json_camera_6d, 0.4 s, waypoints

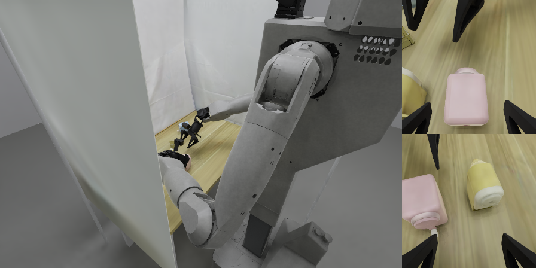R -98 59 1202, -55 83 -10, -72 -40 57, 67. L -104 132 1096, 36 5 93, 90 24 -36, 75. Base. Head 0 64. Camera 826, 0 -83 -57
{"right": {"position": [-0.098, 0.059, 1.202], "rotation": [-0.433, -0.382, -0.816, -0.718, -0.402, 0.569], "gripper": 0.067}, "left": {"position": [-0.104, 0.132, 1.096], "rotation": [0.246, -0.968, -0.042, 0.902, 0.245, -0.357], "gripper": 0.075}, "base": [0.000, 0.000, 0.000], "head": [0.000, 1.124]}

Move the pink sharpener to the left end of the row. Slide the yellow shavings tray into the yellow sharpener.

{"right": {"position": [-0.109, 0.014, 1.309], "rotation": [-0.530, -0.572, -0.626, -0.329, -0.542, 0.773], "gripper": 0.067}, "left": {"position": [-0.106, 0.133, 1.095], "rotation": [0.244, -0.969, -0.038, 0.903, 0.241, -0.356], "gripper": 0.076}, "base": [0.000, 0.000, 0.000], "head": [0.000, 1.124]}
